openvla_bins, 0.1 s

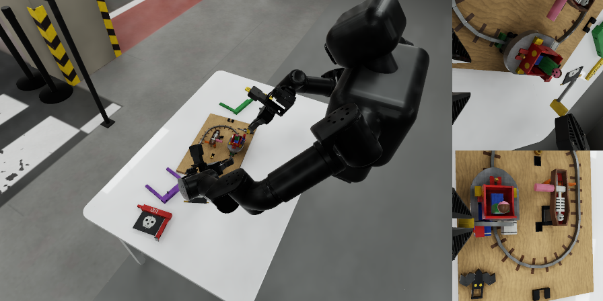R 114 -105 1294, -48 43 76, 37 -69 62, 10. L 17 47 1240, 58 -26 77, 75 -18 -63, 28. Camera 1082, 0 -63 -78

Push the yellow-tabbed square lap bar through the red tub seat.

132 136 128 128 128 128 0 128 128 128 128 128 128 75
